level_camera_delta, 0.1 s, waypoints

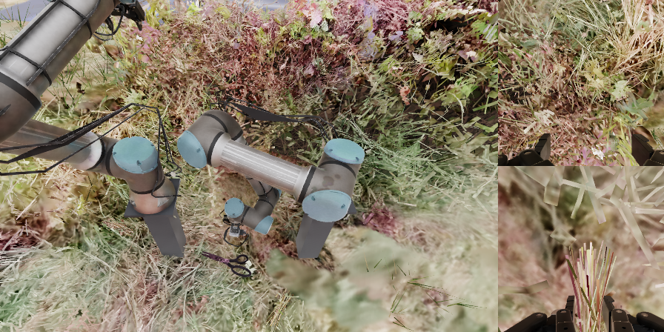R -30 1132 677, 4 94 34, -99 -1 14, 34. L -398 326 923, -2 87 50, -100 0 -4, 88. Camera 1429, 1 73 68, 100 -2 0

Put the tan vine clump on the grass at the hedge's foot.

R500503500500500500467
